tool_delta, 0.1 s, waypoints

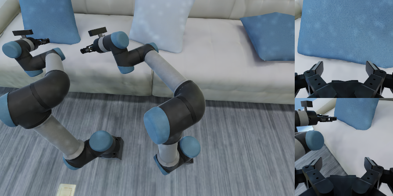R -335 629 644, -76 54 35, 59 35 73, 85. L -706 703 797, -10 53 84, 99 0 11, 85. Camera 1214, 0 89 46, 100 0 0

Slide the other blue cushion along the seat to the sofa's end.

done
